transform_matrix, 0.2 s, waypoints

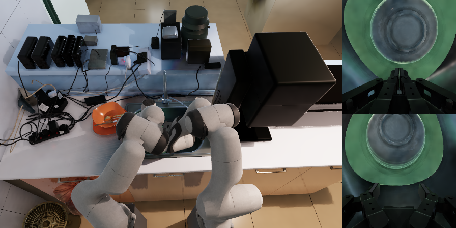R 481 -52 90, 13 18 -98, 92 -38 5, 69. L 564 98 92, 0 7 -100, -83 56 4, 1. Camera -136 -10 1400, 53 -3 -85, -5 -100 1
right matrix: 0.366 0.922 0.125 0.481 0.907 -0.384 0.176 -0.052 0.210 0.049 -0.976 0.090; gripper: 0.069
left matrix: -0.563 -0.827 -0.004 0.564 -0.825 0.561 0.070 0.098 -0.056 0.043 -0.998 0.092; gripper: 0.001

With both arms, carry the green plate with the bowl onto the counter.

right matrix: 0.365 0.922 0.127 0.481 0.907 -0.383 0.176 -0.052 0.211 0.051 -0.976 0.090; gripper: 0.070
left matrix: -0.562 -0.827 0.002 0.566 -0.824 0.561 0.077 0.100 -0.064 0.042 -0.997 0.091; gripper: 0.000
